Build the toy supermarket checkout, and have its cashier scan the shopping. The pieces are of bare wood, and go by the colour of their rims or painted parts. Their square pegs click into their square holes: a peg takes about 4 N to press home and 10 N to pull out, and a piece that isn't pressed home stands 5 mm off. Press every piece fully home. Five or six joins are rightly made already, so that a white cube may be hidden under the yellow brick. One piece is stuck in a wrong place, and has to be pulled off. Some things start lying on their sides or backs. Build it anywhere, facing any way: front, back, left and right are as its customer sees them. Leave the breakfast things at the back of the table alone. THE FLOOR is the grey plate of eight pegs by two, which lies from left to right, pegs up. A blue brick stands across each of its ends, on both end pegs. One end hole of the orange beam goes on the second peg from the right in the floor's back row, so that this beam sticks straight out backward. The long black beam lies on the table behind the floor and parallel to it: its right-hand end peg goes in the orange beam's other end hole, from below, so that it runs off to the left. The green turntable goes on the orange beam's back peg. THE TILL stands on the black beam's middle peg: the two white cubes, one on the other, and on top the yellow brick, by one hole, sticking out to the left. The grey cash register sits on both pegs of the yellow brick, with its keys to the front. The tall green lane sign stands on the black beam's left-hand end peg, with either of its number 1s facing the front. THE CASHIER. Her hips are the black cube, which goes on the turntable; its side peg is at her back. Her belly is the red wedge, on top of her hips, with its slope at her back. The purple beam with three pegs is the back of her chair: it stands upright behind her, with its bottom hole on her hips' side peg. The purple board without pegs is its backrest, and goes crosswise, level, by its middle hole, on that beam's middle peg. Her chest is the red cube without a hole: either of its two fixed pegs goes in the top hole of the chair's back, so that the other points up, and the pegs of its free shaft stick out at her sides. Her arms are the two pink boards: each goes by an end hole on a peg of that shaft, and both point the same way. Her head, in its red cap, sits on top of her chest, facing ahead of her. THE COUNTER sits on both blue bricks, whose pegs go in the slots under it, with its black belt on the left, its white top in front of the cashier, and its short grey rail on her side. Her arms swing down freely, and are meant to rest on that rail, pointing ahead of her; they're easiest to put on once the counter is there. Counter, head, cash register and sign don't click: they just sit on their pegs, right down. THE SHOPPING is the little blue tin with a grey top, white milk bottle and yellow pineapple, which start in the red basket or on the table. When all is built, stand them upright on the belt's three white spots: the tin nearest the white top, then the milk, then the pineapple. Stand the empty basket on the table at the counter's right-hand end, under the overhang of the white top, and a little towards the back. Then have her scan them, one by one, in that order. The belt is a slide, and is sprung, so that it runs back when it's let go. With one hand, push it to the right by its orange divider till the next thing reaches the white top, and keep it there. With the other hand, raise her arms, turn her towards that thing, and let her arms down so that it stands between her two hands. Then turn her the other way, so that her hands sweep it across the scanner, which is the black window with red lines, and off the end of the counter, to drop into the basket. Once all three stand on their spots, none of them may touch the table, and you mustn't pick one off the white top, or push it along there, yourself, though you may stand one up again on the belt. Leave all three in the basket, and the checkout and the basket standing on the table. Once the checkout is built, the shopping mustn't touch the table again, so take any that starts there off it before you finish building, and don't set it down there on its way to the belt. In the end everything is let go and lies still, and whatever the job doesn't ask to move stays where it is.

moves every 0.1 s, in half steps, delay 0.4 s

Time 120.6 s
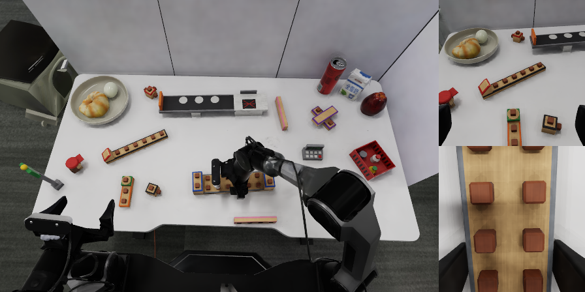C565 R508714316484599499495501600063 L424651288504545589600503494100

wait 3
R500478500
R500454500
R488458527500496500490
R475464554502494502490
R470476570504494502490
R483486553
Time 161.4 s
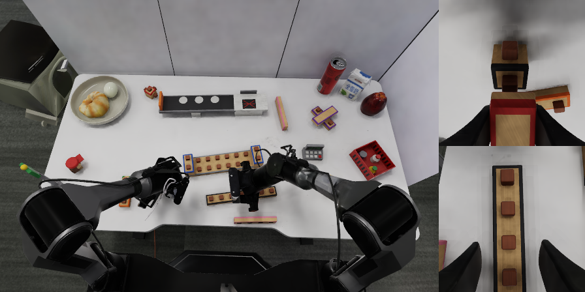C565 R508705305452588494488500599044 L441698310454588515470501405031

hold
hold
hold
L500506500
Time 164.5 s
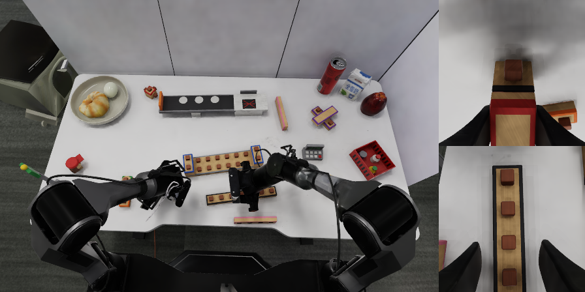C565 R508705305452588494488500599044 L442704310455588516468501405031

L498500502500500500516
L498500502500500500512
hold
L498496498
hold
R502470498502498504500 L502490498
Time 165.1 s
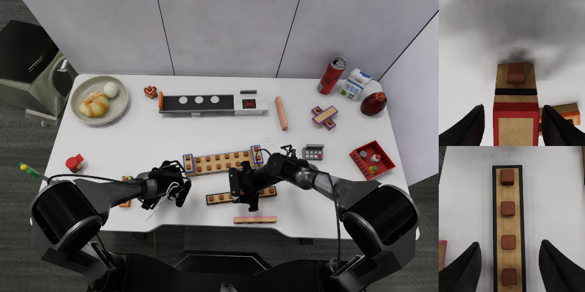C565 R508705305452588494488500599044 L443704311456588517467502406045

R504440496506496508500 L506482496
R506420494507494510500 L510476493
R506442494504496506500 L512478497
R518426493506496504500 L524460493
R530400494512496505500 L533442490
R544396497514498501500 L530444496504492492500
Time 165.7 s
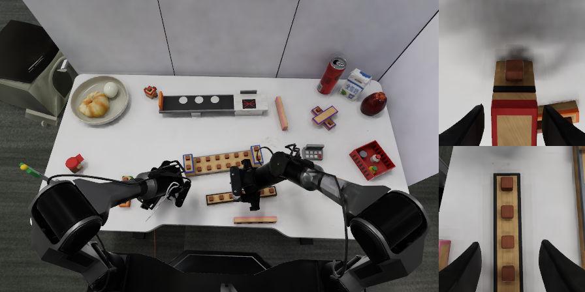C565 R508700305450587496487498599044 L442704310455588517467501406045

R552412499514502495500 L518454507507482488500
R556426503511506491500 L511466513509478483500
R538452504507504492500 L507476510507482488500
R547462509507510488500 L500482508507478490500
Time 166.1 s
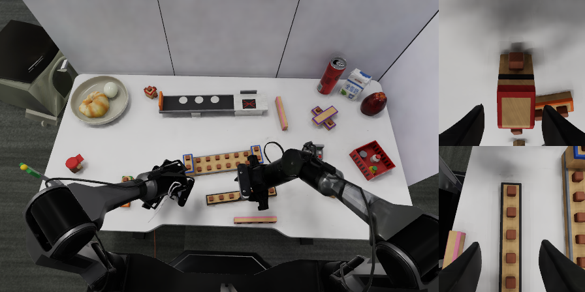C565 R512685303448585499484492598044 L445698310455587517468502405045

R561466514507514484500 L494484506505474488500
R573462518509518481500 L492484506507470488500
R579468521509522477505 L490484507507466486500
R584476525507526476505 L488486505507462486500
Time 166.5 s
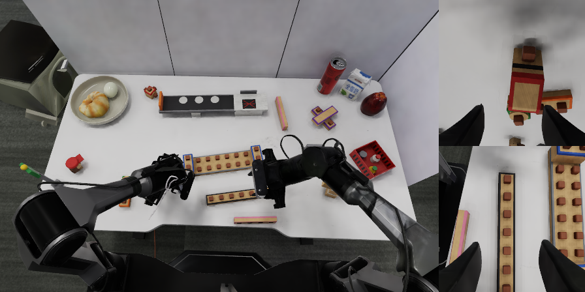C565 R521675303451587505485486598044 L447694312459589517476507403045

R570484524505524478500 L490488505505466488500
R572490526505526476500 L490488503505466488500
R578496527502528474500 L488490503505462486500
R564496524503524480500 L490490503503468488500
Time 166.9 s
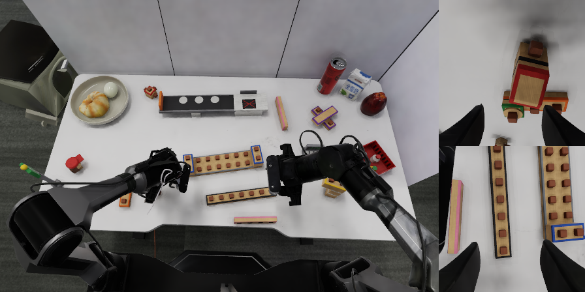C565 R533670305462592513493483598047 L445693313461591514491511401045

R568502524501524478500 L490492503503466488500
R574506524499526476500 L488492503505462488500
R561506520499522480500 L492492502505468490500
R563516520495522476500 L492492502505466490500
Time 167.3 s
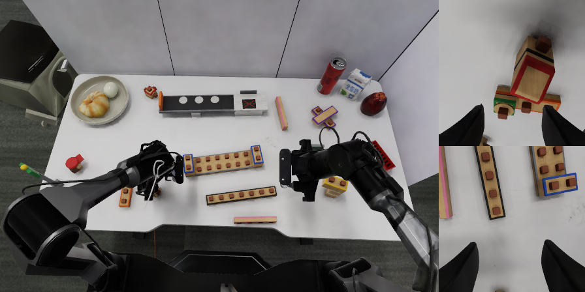C565 R545669308478596518505483598049 L442692313464593508511513401045

R569524520490524473500 L490492503505464488500
R557520519493522476500 L492492502505468488500
R561528514489522477500 L492492502505466488505
R565536512486522475500 L490494503505464488505
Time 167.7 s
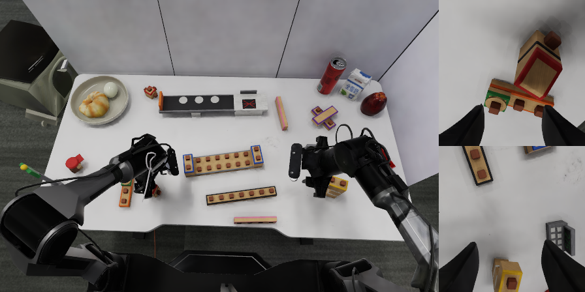C565 R556671311492598519515482597049 L439693313466594503529513405045

R555532509487518479500 L494496504505468490500
R554538503483516477500 L494496504505466490500
R558548494478516475500 L492498504505464490500
R548542493481514479500 L494498504505468490500
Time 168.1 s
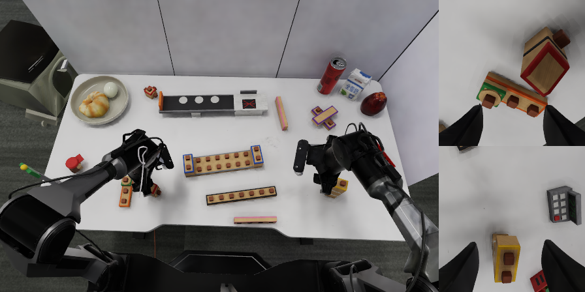C565 R566675313508599514525485596049 L436693313470595498546513412048

R547550485477512477500 L494498504505466490500
R547558475471512478500 L492500504505464488500
R539552478473510482500 L496498504505470490500
R523530485483506489500 L494500504507466490500
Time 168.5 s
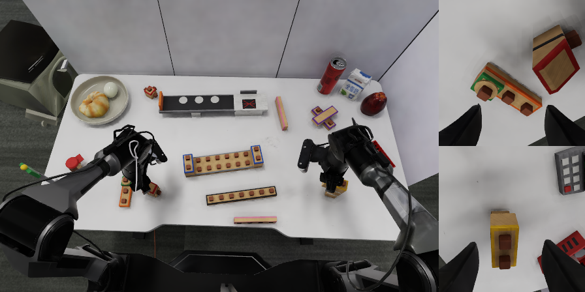C565 R574680313520598505531489595049 L434693313473596494560512421049

R512512493492502494500 L490502503507460490500
R506506496 L488506503505452488500
R504506496 L488508501505450488500
R504506498 L488510501505450490500
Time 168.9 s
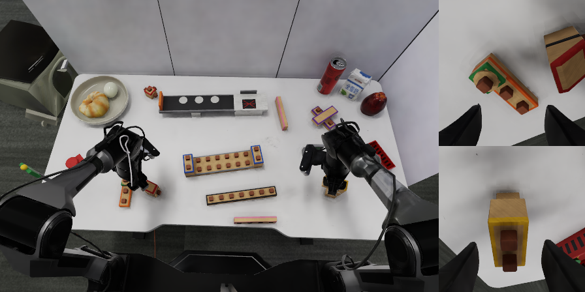C565 R581689310531595489536499593049 L431694312478597490575510435049

R504506498 L488512501503452490500
R504504498 L488516501503450490500
L486518499503450490500
L492522498502460492500
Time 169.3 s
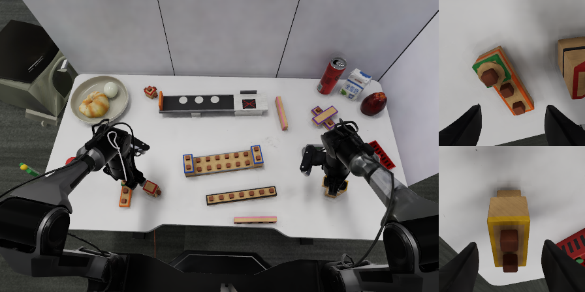C565 R582689310532594488537500593049 L428695312485598487589507456049

L496522500502472494500
L500520502502480494500
L500518502502482496500
L500518500502484496500
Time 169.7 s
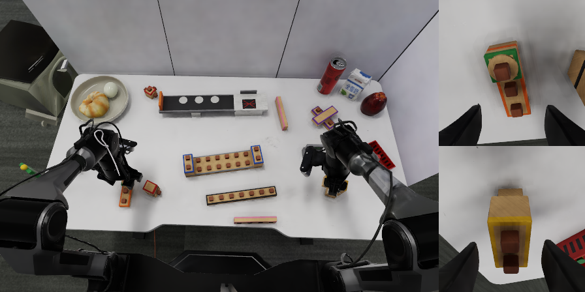C565 R582690309532594486537501593049 L425697312493599484598504481049

L500518500502484496500
L500516502502486496500
L502510504502490496500
L504504506502494498500
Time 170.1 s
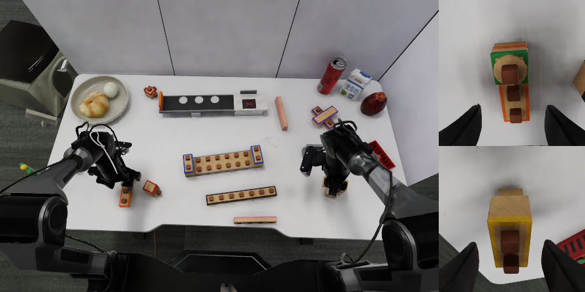C565 R582690309532594486537501593049 L424700311496599483600502492049

L506502504
L506502504
L504500506
L504500504
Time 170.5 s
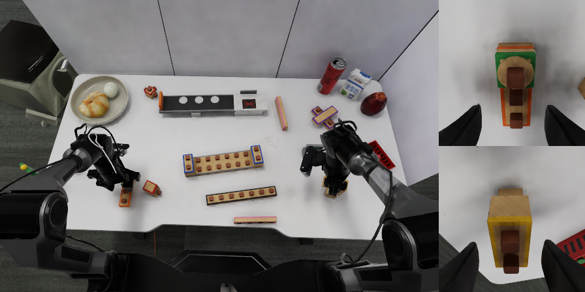C565 R583690309532594486537501593049 L423702311498599483600502497049

L504500502
hold
hold
hold
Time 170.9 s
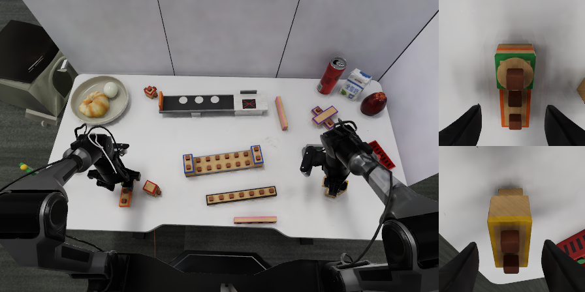C565 R583690309532594486537501593049 L423702311498599483600501499049

hold
L500516500
L500528498
L500536496502500498500
L500524496
L500520498
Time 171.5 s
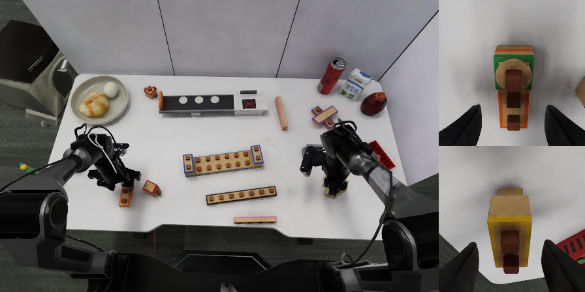C565 R583690309532594486537501593049 L423703311499599484600501499049

L500518498
L498520496
L498520496
L498514496
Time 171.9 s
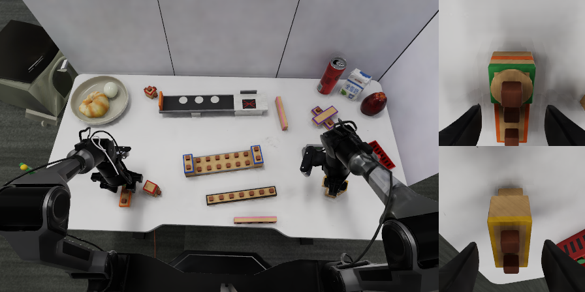C565 R583690309532594486537501593049 L424707311500599485600500500049

L498512496
L498514496
L498512496
L498508496
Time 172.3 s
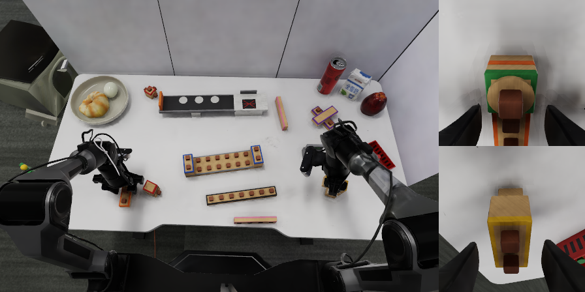C565 R583690309532594486537501593049 L424710310500599485600500500049

L498504498
hold
hold
L498502498500500500460
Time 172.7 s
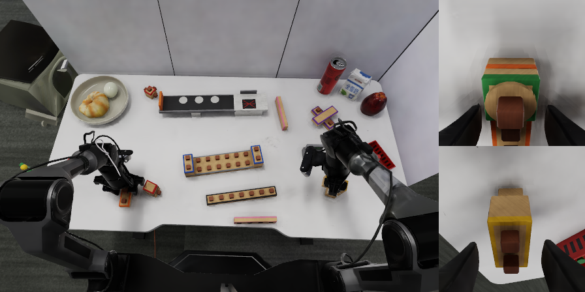C565 R583690309532594486537501593049 L424712310500599485600500500049

L500500498500500500460
L500500498498500500466
L500500498498500500470
L500500500500500500470
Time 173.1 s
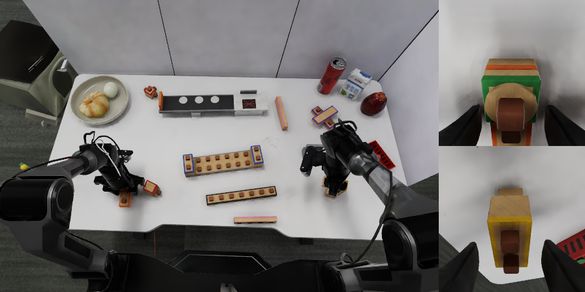C565 R583690309532594486537501593049 L424712310500599485600500500042

L500500502500500500470
hold
hold
hold
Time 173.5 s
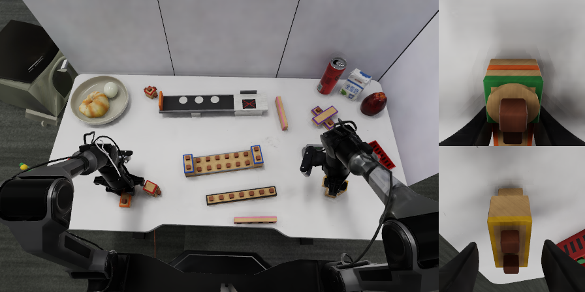C565 R583690309532594486537501593049 L424713310500599485600500500031

hold
L500478502
L500454502
L509452513504518500490
L518460525506534500490
L526468532508546500490
L528470536510550499490
L530470536510550499490
L530470534510552501490
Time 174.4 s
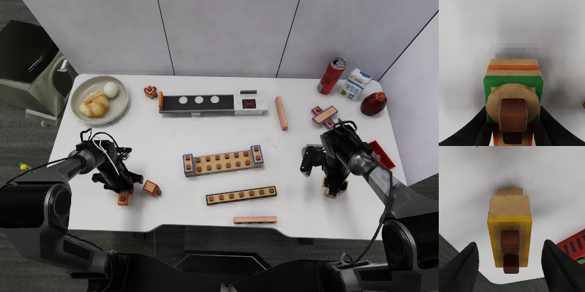C565 R583690309532594486537501593049 L424708311500599485600500496031

L532470532510552501490
L532470532510552501490
L534470530508552502490
L536470528508552502490
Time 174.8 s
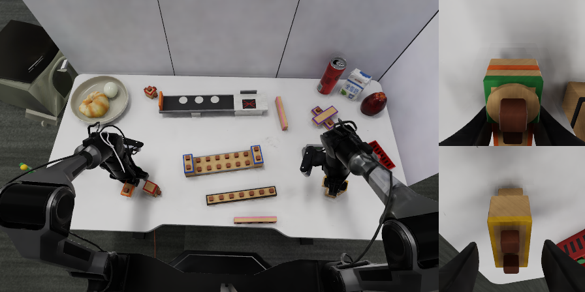C565 R583690309532594486537501593049 L429705316499599490597499474031

L538470526508552504490
L538472526508550504490
L540472524508550504490
L539472522508550504490
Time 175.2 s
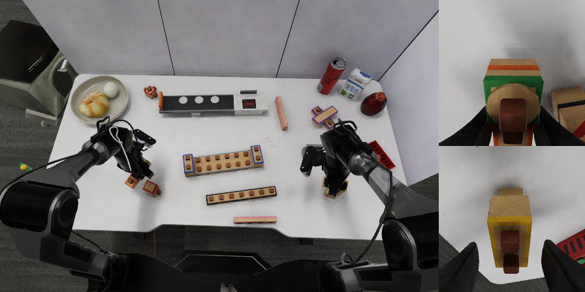C565 R583690309532594486537501593049 L435701322497600496584500446031

L541474520508552504490
L543474517508552506490
L545474515508552506490
L545474515506550506490
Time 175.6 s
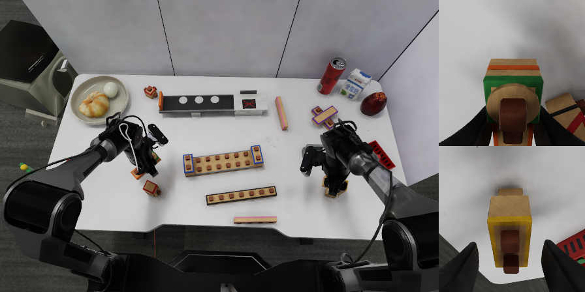C565 R583690309532594486537501593049 L442698327497600502566504425031

L545474513506550506490
L545474511508550506490
L547474507508552506490
L547474507508552506490
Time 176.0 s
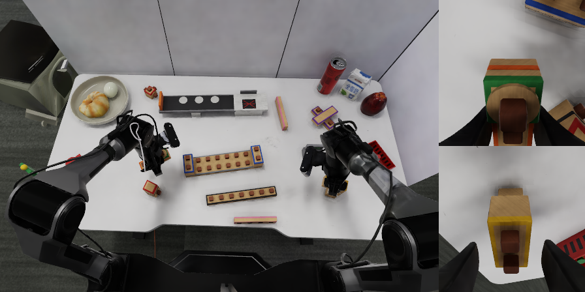C565 R583690309532594486537501593049 L449694329498600508543508410031

L548474505508550506490
L548474503508550507490
L548474501508550507490
L548476499508550507490
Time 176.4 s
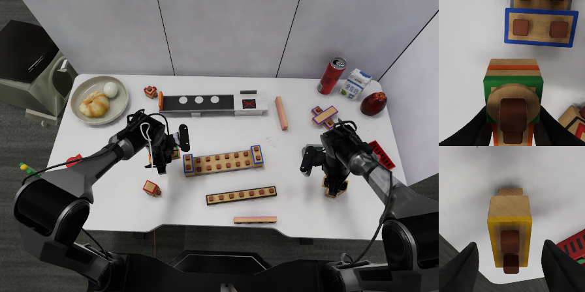C565 R583690309532594486537501593049 L455692331499599511520511403031

L548476497508550507490
L550478495508550507490
L550478493508550507490
L550480491509550509490
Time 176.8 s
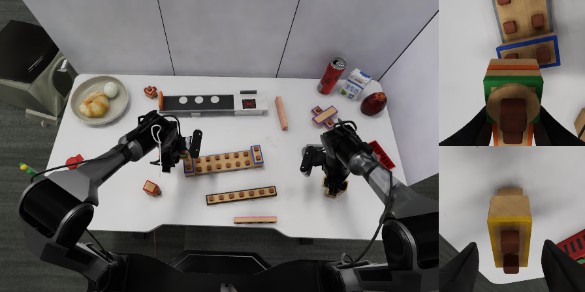C565 R583690309532594486537501593049 L464688332501599516489516402031

L547482489509550509490
L547484487509550509490
L547486485509550509490
L547486483509550509490
